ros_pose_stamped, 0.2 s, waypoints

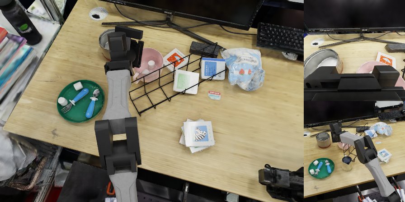R 627 191 60, 84 -3 -54, -3 -100 1, 36. Camera 151 -7 753, 40 11 -91, 26 -97 0
pose: {position: {x: 0.6268, y: 0.1911, z: 0.0599}, orientation: {x: 0.878, y: -0.011, z: 0.479, w: 0.011}}
gripper: {position: 0.0362}

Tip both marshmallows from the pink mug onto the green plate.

pose: {position: {x: 0.6258, y: 0.1908, z: 0.0627}, orientation: {x: 0.877, y: -0.012, z: 0.481, w: 0.011}}
gripper: {position: 0.0358}
